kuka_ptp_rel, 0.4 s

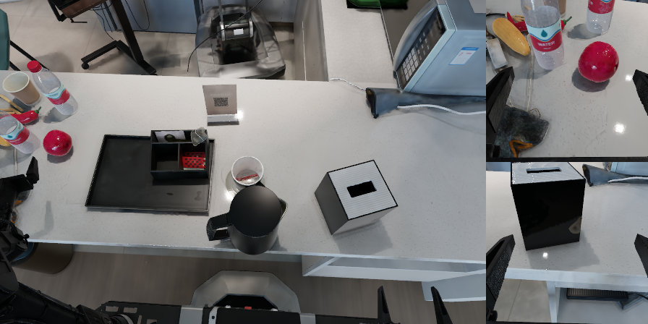R joints 1 0 -2 2 2 -1, 121 -323 163, 100 5 -4, 5 -100 2, 101. L joints 47 107 -37 -54 -26 10, 353 607 171, 90 35 -27, 34 -94 -7, 100. Camera 67 18 855, 44 2 -90, 6 -100 0

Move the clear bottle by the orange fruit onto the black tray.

L: PTP_REL {A1 -3.56, A2 9.02, A3 -5.88, A4 -5.99, A5 10.03, A6 -5.54}
L: GRIP(101.0)
